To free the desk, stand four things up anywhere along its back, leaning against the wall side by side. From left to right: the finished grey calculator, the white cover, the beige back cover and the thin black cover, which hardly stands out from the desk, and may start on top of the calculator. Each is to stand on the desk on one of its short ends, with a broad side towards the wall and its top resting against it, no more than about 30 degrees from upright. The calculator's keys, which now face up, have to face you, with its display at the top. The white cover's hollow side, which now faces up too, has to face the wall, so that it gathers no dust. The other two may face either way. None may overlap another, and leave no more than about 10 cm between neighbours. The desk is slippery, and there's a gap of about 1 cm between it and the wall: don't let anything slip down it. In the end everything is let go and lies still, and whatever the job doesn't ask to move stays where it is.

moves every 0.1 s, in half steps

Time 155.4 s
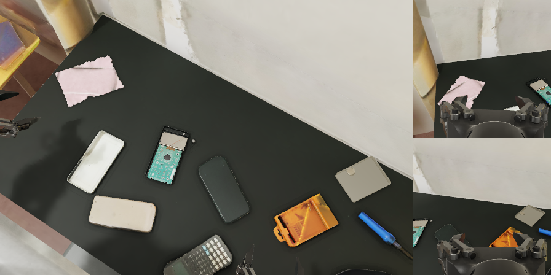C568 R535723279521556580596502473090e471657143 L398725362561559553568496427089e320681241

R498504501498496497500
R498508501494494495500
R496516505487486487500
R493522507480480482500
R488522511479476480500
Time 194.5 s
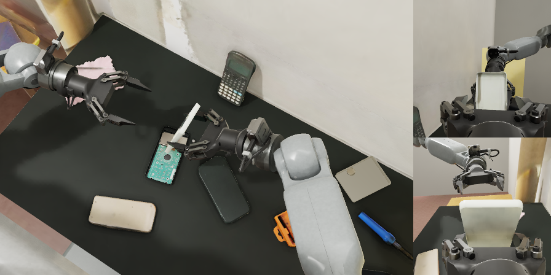C568 R482730349419544538546508588081e554665233 L464715356594501467467496406089e326680335

R520506508491510494490 L459500526501494509500
R521506505491510494490 L460504523500494510500
R527510511487514495490 L449504532499492513500
R529510514485516493490 L438506545501490516500
R521508510491512494490 L459504528502494511500
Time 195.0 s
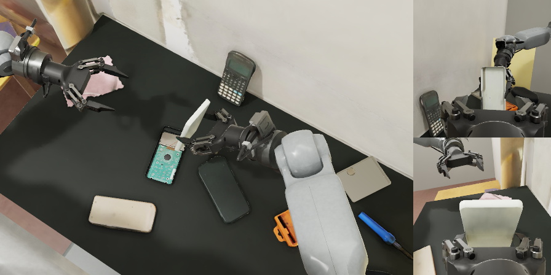C568 R488732352426553542557514581081e555663233 L452716365596511473474494404089e318669334

R520506508492512496490 L458504527500494510500
R527512511487516495490 L448504533499490513500
R531512513487518495490 L437504543500488514500
R518506509492512496490 L459502526500494510500e482474488
R521508510492514496490 L459506526500494510500e483476490
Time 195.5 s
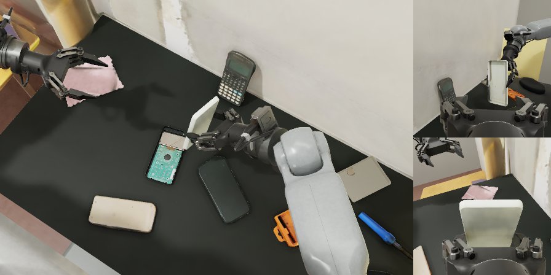C568 R494736354435561545567519571081e555662232 L441716372596519480482491402089e312659333

R529510514488520493490 L446504535501490512500
R532510515488520493490 L439506542502490513500
R535510520487524492490 L455504531501494512500
R543516524484530491490e505484514 L468504520500494507500
R539516524484530491490e505482518 L482502510
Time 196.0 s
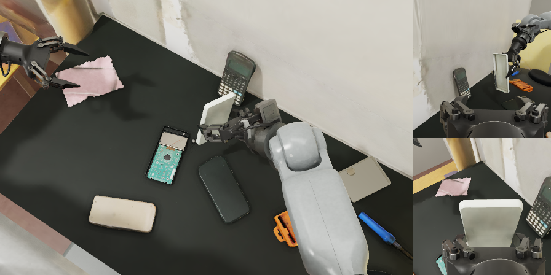C568 R504740359451571550584522550081e555660234 L430717380595527487489490401089e309651332

R541520521483530490490 L494504502
R539518524487530492490
R537516526488532493490
R537520523487534492490e502486530
R536520524490534492490e502480535
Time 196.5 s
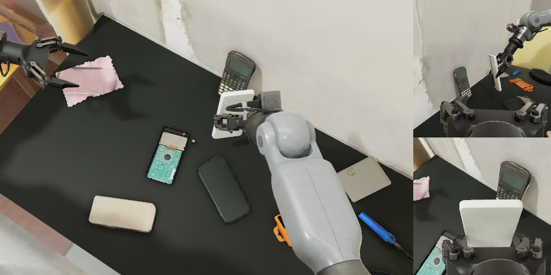C568 R516746365474581552596519519081e555660239 L430717380595528487489490401089e309650332

R541518525490532490490
R541520525492534491490
R538520527494534492490
R534522525494534492490e494486545
R537522526497536492490e495478552
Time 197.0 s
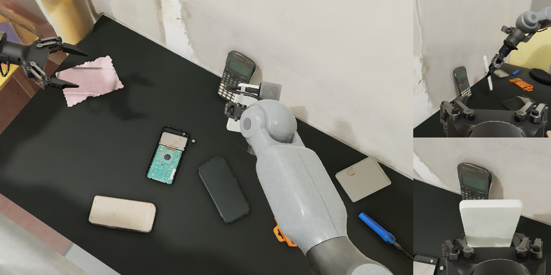C568 R527751371498586551598511486081e553660248 L430717380595528487489490401089e309650332

R544520525498534489490
R540520523498534489490
R532522522499536491490
R525520522500534493490e481506550
R524520520500532493490e481504550
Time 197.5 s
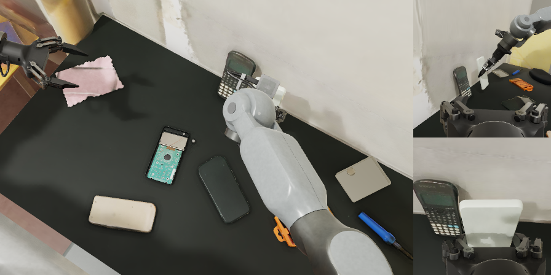C568 R537756375520586548590503457081e550662258 L430717380595528487489490401089e309650332

R524518525502522492490
R518520529502512496490
R511516516499506498490
R510512515
R510514518
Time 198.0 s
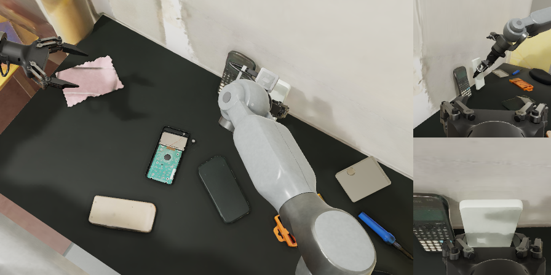C568 R542759381528585545585500447081e546664265 L430717380595528487489490401089e309650332

R512514518
R508512512
R507510510
R506510508
R506508508
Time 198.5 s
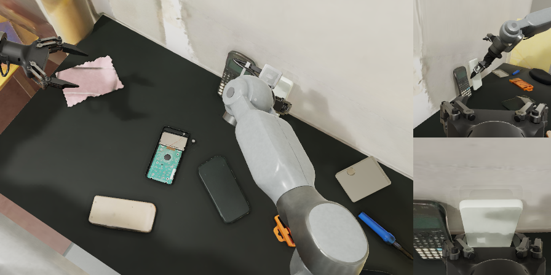C568 R545761384528585545585500447081e544664268 L430717380595528487489490401089e309650332

R505508507
R505508507
R505508507
R502506503
R501504502
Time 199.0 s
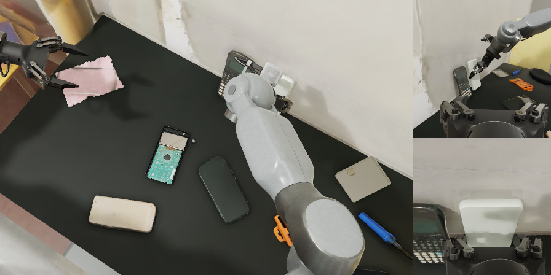C568 R545762386528585545585500447081e543665269 L430717380595528487489490401089e309650332

hold
hold
hold
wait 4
R500500500500500500514
R500500500500500500510
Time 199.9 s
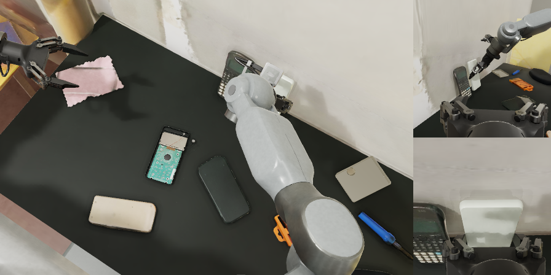C568 R545763386528585545585500447084e543665269 L430717380595528487489490401089e309650332

R500500500500500500508
hold
hold
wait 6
R496496491
R491492484
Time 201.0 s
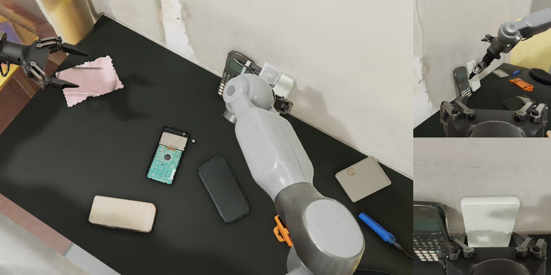C568 R544762385528585545585500447089e544665268 L430717380595528487489490401089e309650332

R483482468
R475474457501502502500
R460474452503504508500
R453478450501508512500
R461486457500508510500
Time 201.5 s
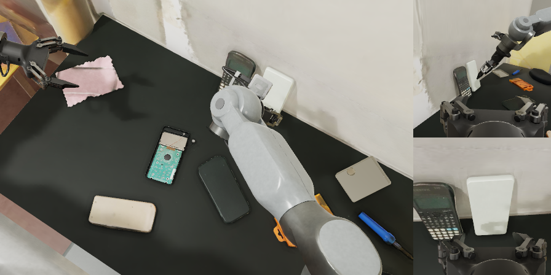C568 R535758375526586544583504445089e547664261 L430717380595528487489490401089e309650332

R456490460501508512500
R449492455500510514500
R444492454500510517500
R468494471500506510500
R468496471500506510500
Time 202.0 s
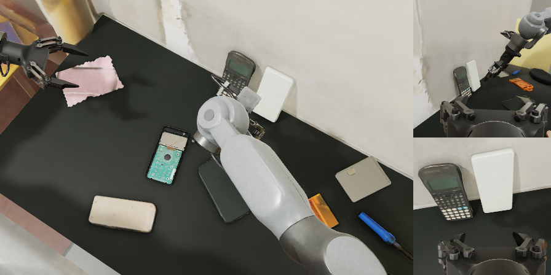C568 R524756366519588543579512440089e549665256 L430717380595528487489490401089e309650332

R454498461497510514500
R443498452497512517500
R466496472500508510500
R467498469498506508500
R456500460498510511500
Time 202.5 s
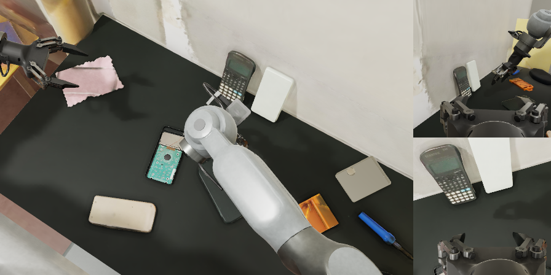C568 R514756358514591540572519434089e550667253 L430717380595528487489490401089e309650332

R441502453497510517500
R465502471498506511500e503498491
R468502471498508508500e503498493
R457502462498512511500
R440504451496510515500
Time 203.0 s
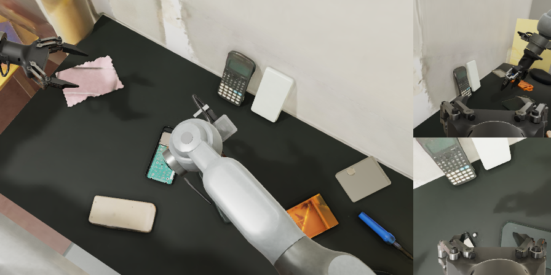C568 R500756348506593537563526427089e550668250 L430717380595528487489490401089e309650332

R466504468497506509500
R467504469497506509500
R457506462496512512500
R441508453495512513500
R464506469497506509500
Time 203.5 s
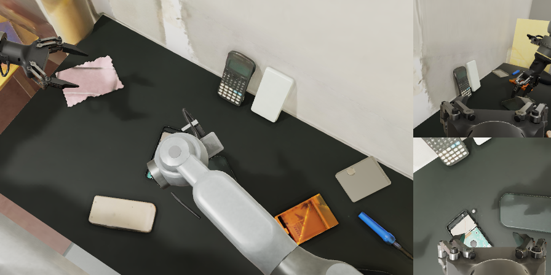C568 R489758339499594534555529422089e549672247 L430717380595528487489490401089e309650332

R462506470495506511500
R454508461495512513500e498506494
R450510459495510513500e498508494
R447512459493510515500
R446514457491516518500
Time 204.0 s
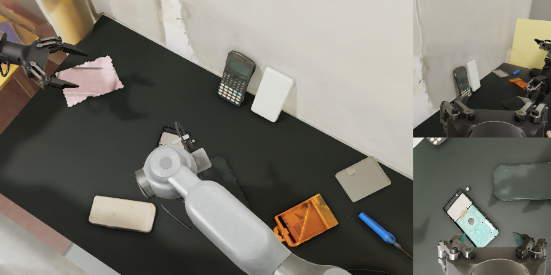C568 R477761330491595530543531415089e548674246 L430717380595528487489490401089e309650332

R459510468495510513500
R460510469493510515500
R451514463491516518500
R448516460489518520500
R450516459488518521500e480544463
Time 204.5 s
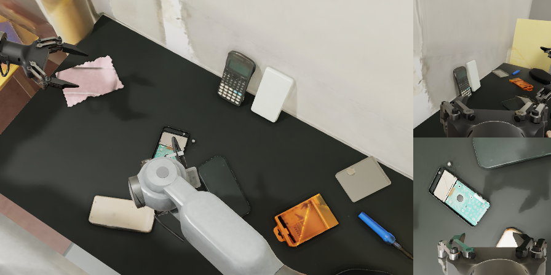C568 R465764322480595525528530409089e545680242 L430717380595528487489490401089e309650332

R456514465488518521500e476548461
R456514465488518521500
R460514469486518519500
R466514472485518517500e471544464
R470514477485518517500e464548462
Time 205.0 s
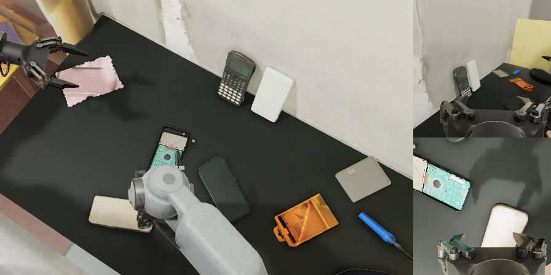C568 R456767314468593518509522403089e540690233 L430717380595528487489490401089e309650332

R467512477485518520500
R483508485489510512500
R489508491490510510500e471532476
R483506490489512512500e462540470
R479506488491512511500
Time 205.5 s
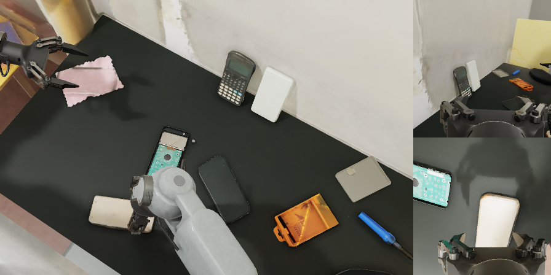C568 R451769311459590513496512401089e533698227 L430717380595528487489490401089e309650332

R485504489490510510500
R489504491490508510500e468528481
R491504494491508508500e460534477
R485502493492508510500
R487502492491508508500
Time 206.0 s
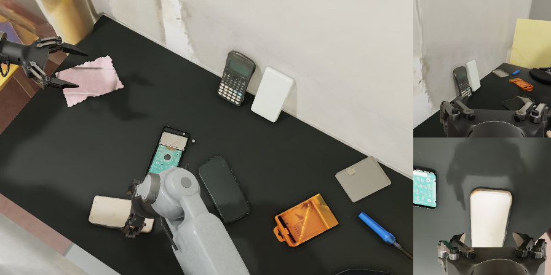C568 R448770308453588509489504401089e527704223 L430717380595528487489490401089e309650332

R490504492490508507500
R493502497493506505500e476518490
Re478516489
R496498501
hold
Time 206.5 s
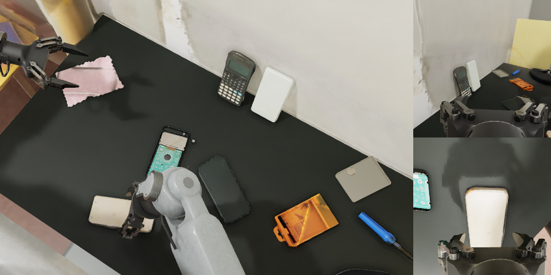C568 R447771308451587507486500401089e523706222 L430717380595528487489490401089e309650332

hold
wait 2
R501504502
R499510503
R499522506501498502500
R497526507e476516497
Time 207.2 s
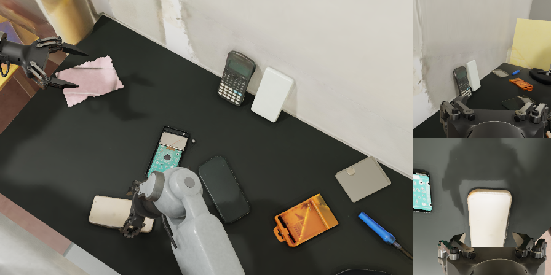C568 R447773309451587507487501401089e522707222 L430717380595528487489490401089e309650332

R498524504e474518498
R493512505
R497510502
R497512502
R497514502
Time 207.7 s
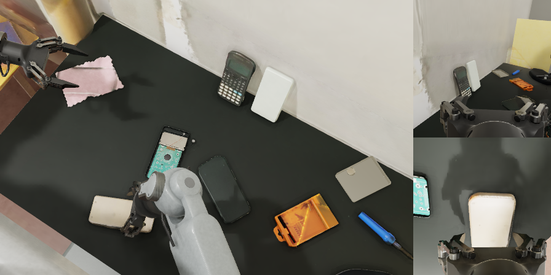C568 R446777309450587507487500401089e519709222 L430717380595528487489490401089e309650332

R496514501
R497510499
R497510499
R497510499
R497508499500498500474e489508498
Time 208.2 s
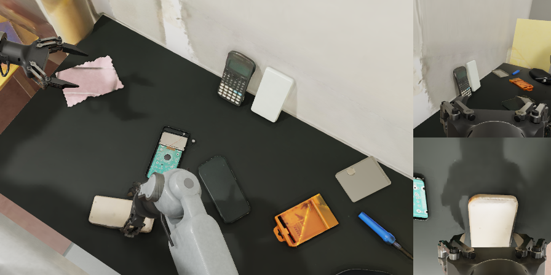C568 R446779310451587507487501401086e518710222 L430717380595528487489490401089e309650332

R497504499500498500474e489506498
R497500499500502500481
R500500500500502500487
R500500500500500500487
R501500502500500500487
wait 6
R499492498
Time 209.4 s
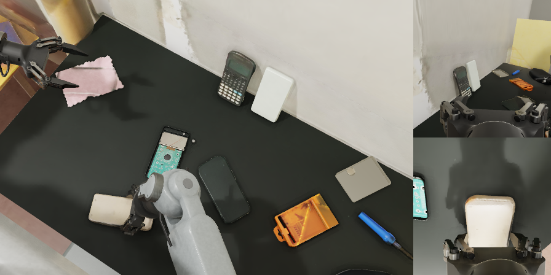C568 R446779310450587507487501401077e517710221 L430717380595528487489490401089e309650332

R499484498
R508464504502500499490
R520452508505498497490
R550444524512494489490
R575446531517490486490
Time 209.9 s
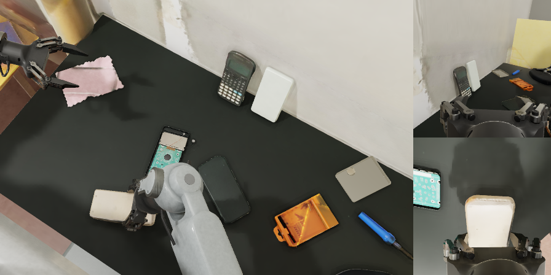C568 R450769312453588509491506401077e521707223 L430717380595528487489490401089e309650332

R584454537519488485490
R578466532516490484490e554458511
R571470529514492485490e552458513
R550480517509494489490
R550482519509494489490
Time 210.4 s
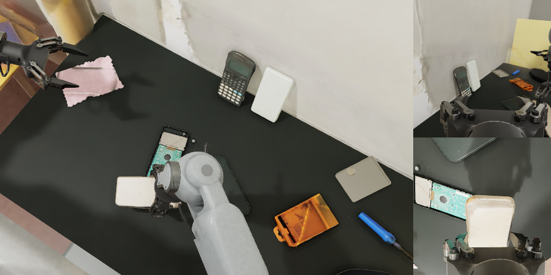C568 R466762319461591517501518402077e531699225 L430717380595528487489490401089e309650332

R557480524511490488490
R571474529513490484490
R550484519509496489490e529470504
R550484519509494489490e529466504
R562484520510490486490
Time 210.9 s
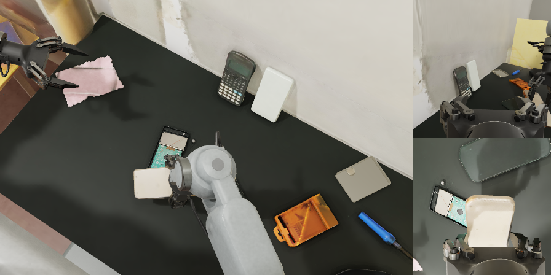C568 R478757324469592522511527404077e537693226 L430717380595528487489490401089e309650332

R575478531512490482490
R575480531512490482490
R575482531512490482490
R576484530512492482490e530460501
R575484531510492483490e530458501
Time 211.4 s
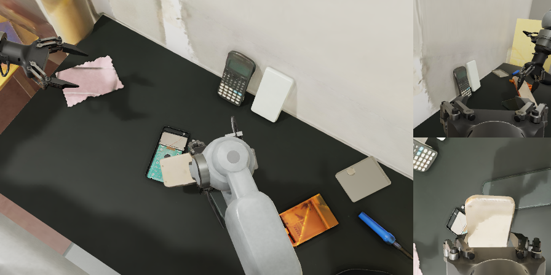C568 R494753332480593530525534409077e543687227 L430717380595528487489490401089e309650332

R577486527509490482490
R575488528512490482490
R574492527510490483490
R576494526508490480490
R572494528509492482490e519468504
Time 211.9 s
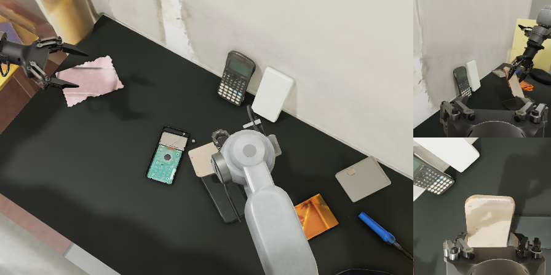C568 R511750340490592537540537416077e547681227 L430717380595528487489490401089e309650332

R568494529508490483490e519466504
R580498525507490478490
R575496528508492480490
R570500525506490481490
R572502528508488480490
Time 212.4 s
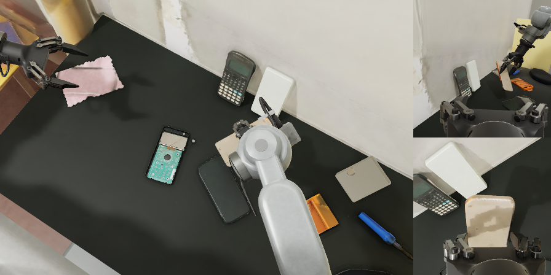C568 R528750348502590543555535424077e549676228 L430717380595528487489490401089e309650332

R561502521506492481490
R561506519505492479490
R564506526507486475490
R547506516503492483490
R545508513503492483490e506486505
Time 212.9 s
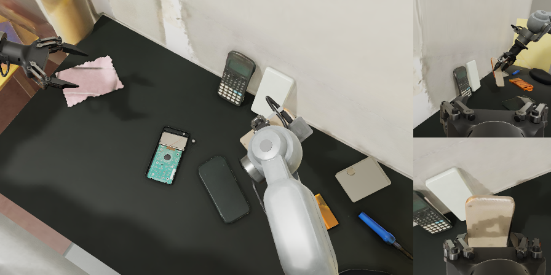C568 R542751354513586549567529431077e550675229 L430717380595528487489490401089e309650332

R555506523506488474490e507486507
R564510519506486469490
R557512519504486471490
R552514515501488470490
R544512518503488469490
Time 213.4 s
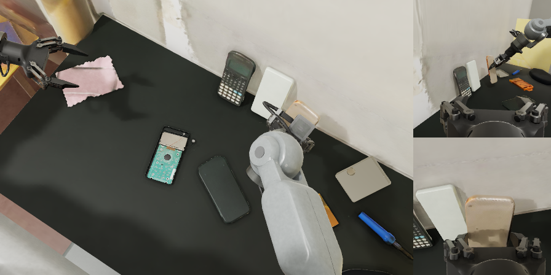C568 R556753359529578555580511441077e550673231 L430717380595528487489490401089e309650332

R535512520502488472490
R533514516501488473490
R530514523501492480490
R524518525501496487490
R514510520501498494490
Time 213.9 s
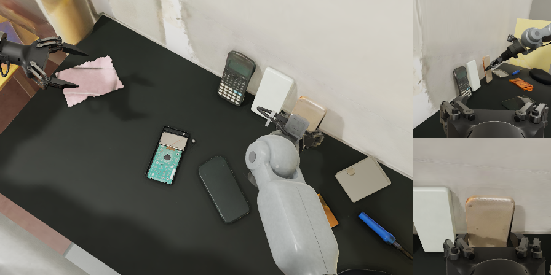C568 R564756364539572558585497447077e550675234 L430717380595528487489490401089e309650332

R507510517
R511510519
R512510518
R507508514
R506506513
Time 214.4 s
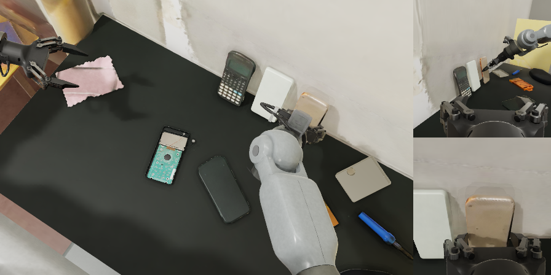C568 R566759368539572558585497448077e549676238 L430717380595528487489490401089e309650332

R505506511
R507506510
R505506511
R505506511
R504504509
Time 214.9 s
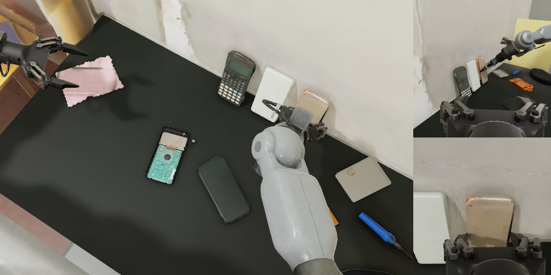C568 R568760371539571558585497448077e548677241 L430717380595528487489490401089e309650332

R502504503
hold
hold
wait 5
R499502498500500500514
R499502498500500500514
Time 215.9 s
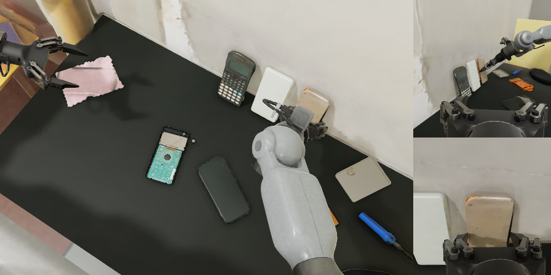C568 R568761371539571558585496448082e548677241 L430717380595528487489490401089e309650332

R499502498500500500511
R501496502
R501494502
R501494502
R501494502
R503496501
R503496501
R503496501
R503496501
R503496501
R503498501
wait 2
R497494495
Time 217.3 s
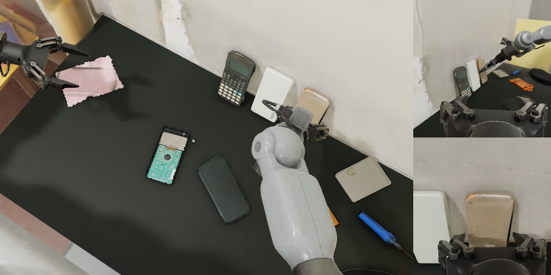C568 R568760371539571558585496448089e548677240 L430717380595528487489490401089e309650332

R493490486
R479484469
R471480454
R458480449493494500500
R451484449487492499500
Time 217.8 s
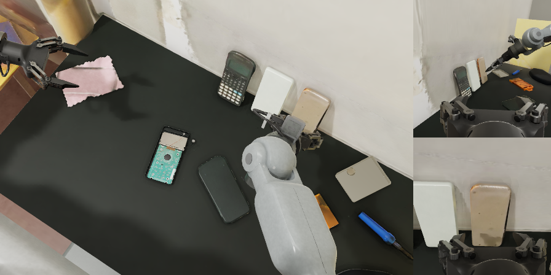C568 R561756361538573557586494449089e550674234 L430717380595528487489490401089e309650332

R461488464490492500500
R453492467487490499500
R449496457482488498500
R442496465484486499500e511472502
R446500464484486499500e513468505
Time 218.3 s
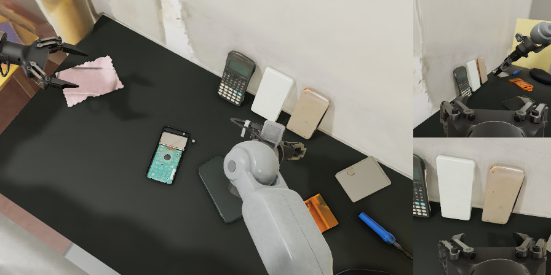C568 R548755352534580550590488459089e552670232 L430717380595528487489490401089e309650332

R446502460482482498500
R455502470484486499500
R455508470483486500500
R445514465478480500500e511468524
R456508479488486501500e513462525
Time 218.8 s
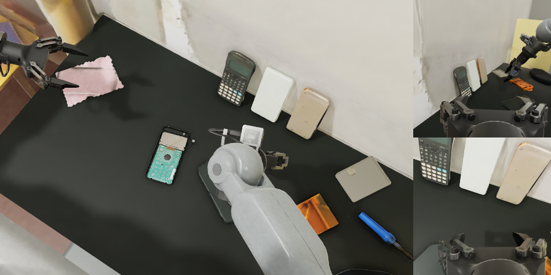C568 R537757343528587541595482473089e553666234 L430717380595528487489490401089e309650332

R466506482487484499500
R456514472481480501500
R446520471478476503500
R447520473478476503500e505460543
R454520476479476505500e510436556
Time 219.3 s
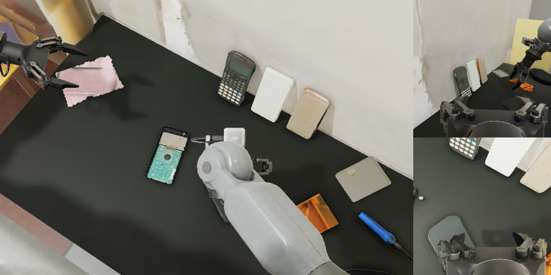C568 R524762335519594529598482495089e555658241 L430717380595528487489490401089e309650332

R466516479479476502500
R475514481481476501500
R471514483481474504500e492410581
R477514484481474504500e484406586
R487510492484474501500
